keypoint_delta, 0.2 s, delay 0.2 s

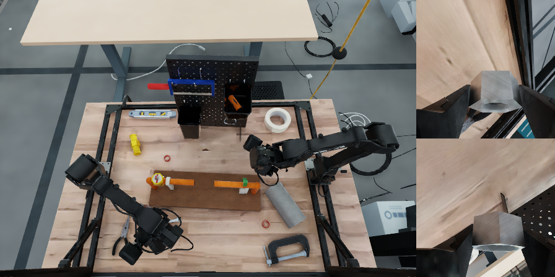R 181 922 414, -26 76 59, -82 -50 27, 42. L -291 979 41, -47 77 -44, -33 -61 -72, 48. Camera 1029, -3 89 45, 100 3 0

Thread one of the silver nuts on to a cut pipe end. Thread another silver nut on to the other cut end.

R490485492468497491497503490 L500502504503503509505485467
